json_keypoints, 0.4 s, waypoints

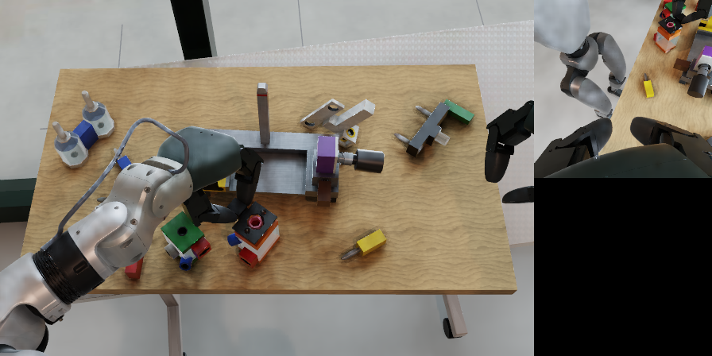R 278 -219 249, -34 59 -73, 92 37 -13, 18, tips -25 65 123, -23 89 119, -53 37 50. L 295 61 159, -32 -38 -87, 78 -63 -2, 15, tips 16 70 117, 19 92 115, 49 35 46. Camera 1 3 803, 46 3 -89, 1 -100 -3
{"right": {"points": [318.7, -289.2, 336.9, 260.8, -225.5, 251.3, 295.3, -211.5, 246.5], "thumb": [-25.3, 65.2, 122.6], "index": [-22.6, 89.4, 119.5], "middle": [-52.5, 37.0, 50.2]}, "left": {"points": [334.0, 105.7, 263.0, 308.7, 49.8, 158.5, 281.7, 71.5, 159.2], "thumb": [16.4, 70.4, 116.9], "index": [19.3, 92.4, 115.0], "middle": [49.1, 34.7, 46.5]}}

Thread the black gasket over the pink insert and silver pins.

{"right": {"points": [318.8, -289.1, 336.9, 258.0, -226.5, 251.7, 298.4, -210.2, 246.1], "thumb": [-25.2, 65.9, 122.4], "index": [-22.4, 88.6, 119.2]}, "left": {"points": [335.0, 106.0, 258.0, 303.1, 53.6, 154.4, 287.5, 66.1, 154.8], "index": [19.3, 92.6, 115.1]}}
